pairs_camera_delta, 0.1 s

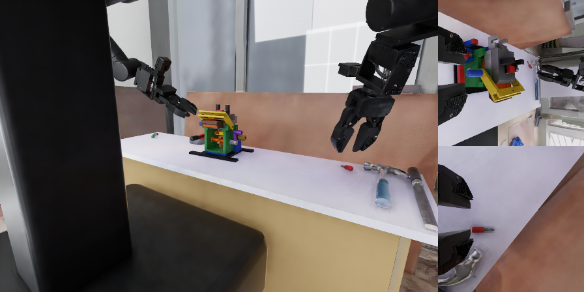R 354 7 619, -2 80 60, 99 -5 10, 34. L -108 -123 847, 76 59 -27, -50 29 -82, 29. Camera 231, 0 -97 -25

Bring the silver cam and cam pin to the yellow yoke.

R: position x=+13 y=+2 z=+1 rotation rx=-0.4 ry=+1.0 rz=+0.5 grip=+1 | L: position x=+0 y=+0 z=+0 grip=+1
